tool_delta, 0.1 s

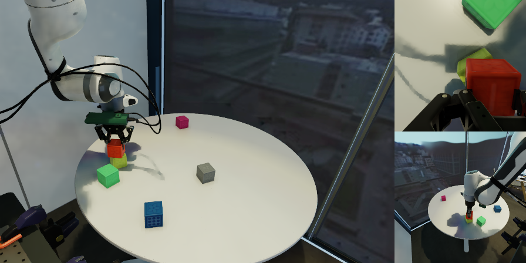R -277 494 750, -1 100 -2, -100 -1 -5, 45. Camera 578, 4 47 88, 100 -8 0

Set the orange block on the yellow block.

R497498501501497500460
